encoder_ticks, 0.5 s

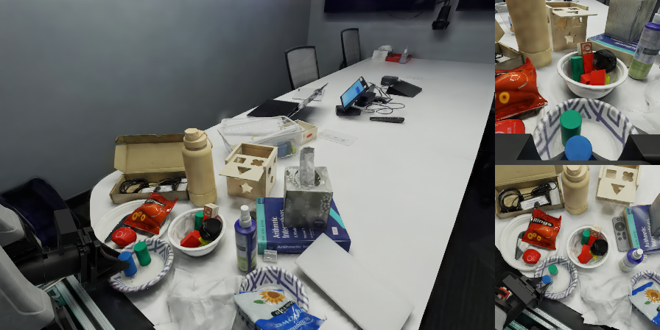R joints 82 92 26 -30 71 95, 169 145 52, 93 -17 -32, -17 -98 4, 25. Camera 60 -347 558, 65 55 -52, 63 -78 -3
2978,3096,2342,1705,2859,3126,25

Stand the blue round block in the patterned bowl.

2975,3108,2330,1701,2862,3135,14
